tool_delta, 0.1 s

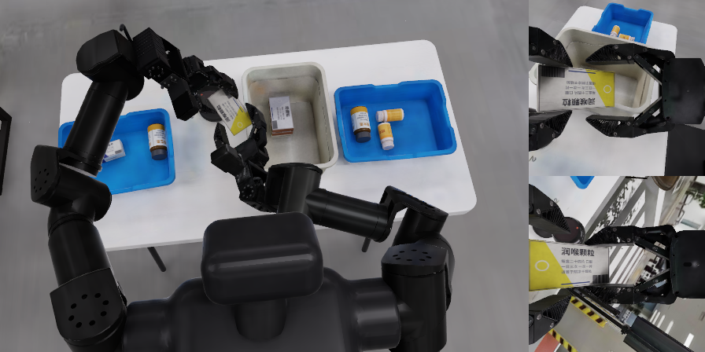R -91 1021 543, -27 21 94, 81 -48 34, 81. L -114 996 568, 50 86 5, -81 49 -34, 56. Camera 1296, -2 94 35, 100 2 0

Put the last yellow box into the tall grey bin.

R500501504501501501459 L500500500500500500459
